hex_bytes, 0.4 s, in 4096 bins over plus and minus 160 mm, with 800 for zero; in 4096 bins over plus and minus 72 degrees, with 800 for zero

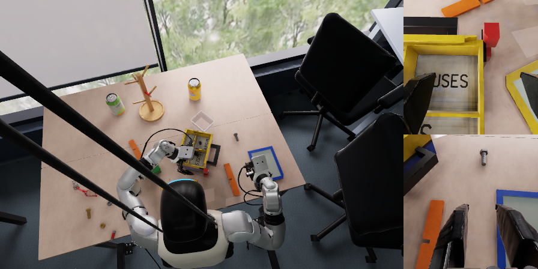R 177 941 352, -27 54 80, 95 1 31, 27. L -53 969 362, 72 68 -16, -21 0 -98, 81. Camera 1041, -2 89 46, 100 2 0

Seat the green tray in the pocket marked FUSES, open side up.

800800800800800800AC168A89A51092C891715000
